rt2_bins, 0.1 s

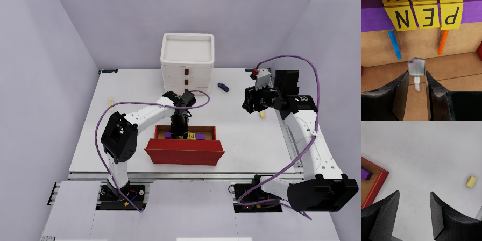R 323 -257 243, 67 33 -66, 42 -91 -2, 45. L 221 33 89, -11 -15 -98, -6 -99 15, 24. Camera -117 27 853, 51 1 -86, 0 -100 -2

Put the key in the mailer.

0 128 128 128 128 128 128 119 129 127 126 127 127 128 255
